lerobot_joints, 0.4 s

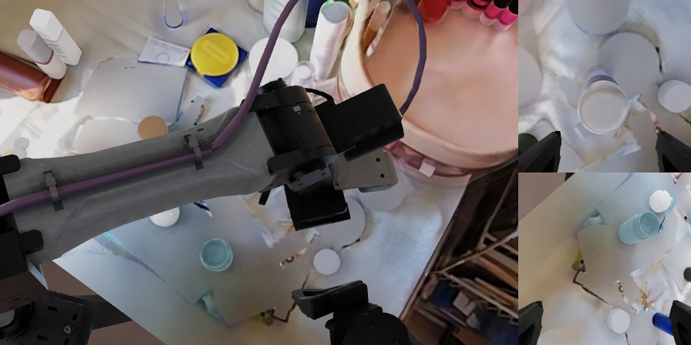R joints 64 48 40 -46 -8 -49, 80 -88 162, 12 58 -80, 88 32 36, 87. L joints -54 122 104 -60 6 12, 260 -72 103, 4 -23 -97, -91 -40 6, 62. Camera 112 -25 704, 25 6 -97, 23 -97 0
{"right_j1.pos": 64.4, "right_j2.pos": 48.1, "right_j3.pos": 40.1, "right_j4.pos": -46.2, "right_j5.pos": -8.0, "right_j6.pos": -48.7, "right_grip.pos": 97, "left_j1.pos": -53.7, "left_j2.pos": 121.9, "left_j3.pos": 103.7, "left_j4.pos": -59.6, "left_j5.pos": 6.1, "left_j6.pos": 11.7, "left_grip.pos": 69}

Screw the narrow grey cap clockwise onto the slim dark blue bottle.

{"right_j1.pos": 48.6, "right_j2.pos": 69.1, "right_j3.pos": 60.6, "right_j4.pos": -60.4, "right_j5.pos": -11.4, "right_j6.pos": -76.2, "right_grip.pos": 88, "left_j1.pos": -40.8, "left_j2.pos": 92.1, "left_j3.pos": 64.3, "left_j4.pos": -29.5, "left_j5.pos": 27.2, "left_j6.pos": 26.6, "left_grip.pos": 84}
